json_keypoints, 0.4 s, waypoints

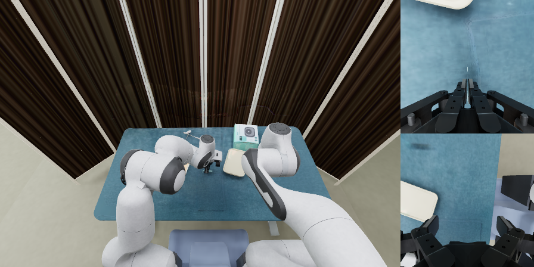R 335 -240 308, 2 0 -100, -100 -3 -2, 85. L 517 1 37, 2 1 -100, -99 12 -2, 3. Camera -84 12 1095, 65 2 -76, 0 -100 -3
{"right": {"points": [333.4, -240.2, 428.1, 387.9, -239.0, 309.0, 282.9, -241.9, 307.2]}, "left": {"points": [515.1, 0.6, 156.5, 505.7, 2.6, 36.3, 528.5, -0.2, 36.7]}}

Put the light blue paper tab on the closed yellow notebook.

{"left": {"points": [519.7, 32.9, 204.5, 509.2, 34.6, 84.6, 529.0, 31.9, 84.5]}}
